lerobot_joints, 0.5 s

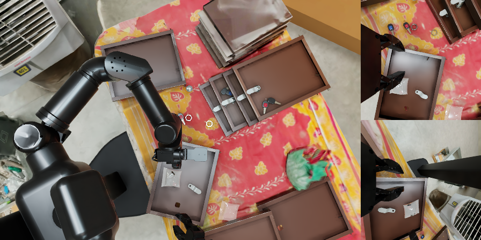R joints -35 -93 72 -118 4 -35 50, 167 -266 52, -27 48 -83, 68 71 19, 44. L joints 92 156 73 -110 149 28 66, 316 -20 61, 10 -8 -99, -52 -85 2, 71. Camera 340 6 1229, 5 8 -100, 86 -51 0
{"right_j1.pos": -34.7, "right_j2.pos": -93.2, "right_j3.pos": 71.8, "right_j4.pos": -117.5, "right_j5.pos": 3.6, "right_j6.pos": -34.7, "right_j7.pos": 50.2, "right_grip.pos": 42, "left_j1.pos": 92.2, "left_j2.pos": 156.3, "left_j3.pos": 72.5, "left_j4.pos": -109.9, "left_j5.pos": 148.7, "left_j6.pos": 28.3, "left_j7.pos": 66.4, "left_grip.pos": 68}

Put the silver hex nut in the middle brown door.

{"right_j1.pos": -34.7, "right_j2.pos": -93.2, "right_j3.pos": 71.8, "right_j4.pos": -117.5, "right_j5.pos": 3.6, "right_j6.pos": -34.7, "right_j7.pos": 50.2, "right_grip.pos": 43, "left_j1.pos": 87.6, "left_j2.pos": 153.1, "left_j3.pos": 69.3, "left_j4.pos": -85.0, "left_j5.pos": 148.2, "left_j6.pos": 49.9, "left_j7.pos": 52.7, "left_grip.pos": 45}
